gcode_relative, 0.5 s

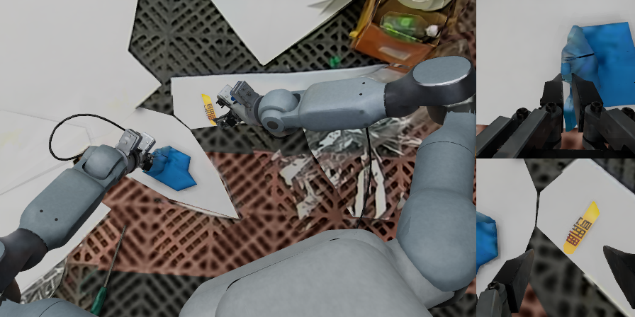R 487 -60 151, 41 36 -84, 54 -84 -10, 65. L 456 182 94, 17 -25 -95, -82 -57 0, 9. Camera 142 28 1333, 16 -7 -98, -38 -92 0

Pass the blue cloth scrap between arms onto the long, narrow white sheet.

T1 G91 G1 X-26.8 Y3.4 Z23.1 A6.9 B-9.1 C16.4 S66.4
T2 G91 G1 X-15.3 Y-34.6 Z36.8 A-0.3 B-0.2 C-19.5 S0.2
